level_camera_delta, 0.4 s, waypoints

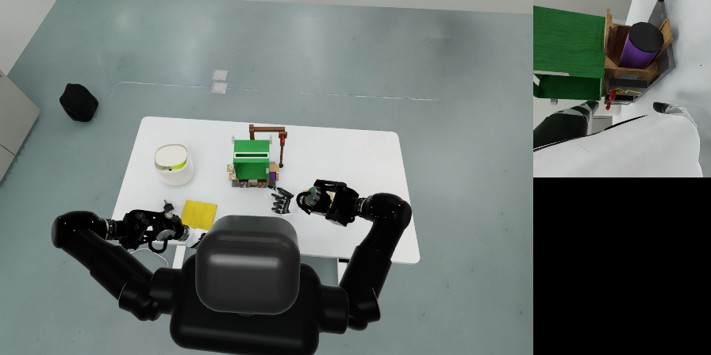R 11 1074 511, -73 15 67, 19 98 -1, 62, tips -26 124 205, -30 197 211, -39 127 163, -60 130 156, -82 134 150. L -150 1072 268, 88 19 -45, 7 87 50, 24, tips 28 114 189, 30 175 200, 37 127 148, 58 132 141, 79 136 135. Camera 1099, -1 88 47, 100 1 0

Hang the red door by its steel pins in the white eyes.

R500500500500500500504t500501500i500499500r500500500 L483513481470457498499
